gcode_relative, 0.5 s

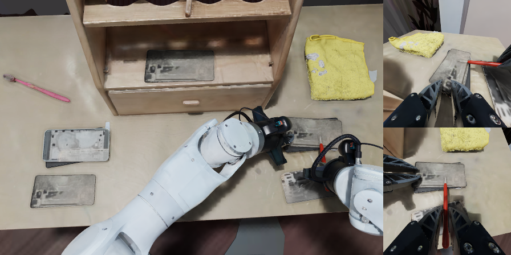R 358 -330 57, 38 -7 -92, -11 -99 3, 11. L 460 -260 30, 25 -76 -60, -95 -31 0, 19. Camera 234 8 835, 30 -3 -96, -4 -100 2

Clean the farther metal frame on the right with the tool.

T1 G91 G1 X-11.2 Y-9.2 Z16.8 A-1.4 B1.1 C-0.8 S0.0
T2 G91 G1 X-1.3 Y1.0 Z12.4 A0.0 B0.0 C0.0 S18.5
